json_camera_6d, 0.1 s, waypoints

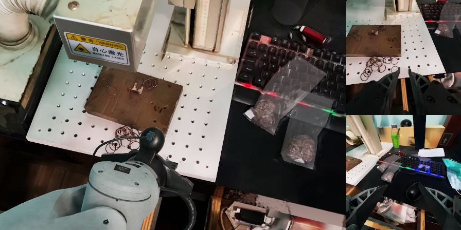R 325 116 678, -7 -48 87, 100 -3 7, 82. L -24 76 799, 18 -14 97, 94 30 -13, 26. Camera 769, 0 -42 -91
{"right": {"position": [0.325, 0.116, 0.678], "rotation": [0.007, -0.877, -0.481, 0.997, -0.028, 0.065], "gripper": 0.082}, "left": {"position": [-0.024, 0.076, 0.799], "rotation": [0.275, -0.943, -0.189, 0.944, 0.302, -0.132], "gripper": 0.026}}

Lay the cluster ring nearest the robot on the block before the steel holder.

{"right": {"position": [0.325, 0.116, 0.678], "rotation": [0.007, -0.877, -0.481, 0.997, -0.028, 0.065], "gripper": 0.082}, "left": {"position": [-0.024, 0.073, 0.794], "rotation": [0.272, -0.941, -0.202, 0.943, 0.302, -0.140], "gripper": 0.025}}
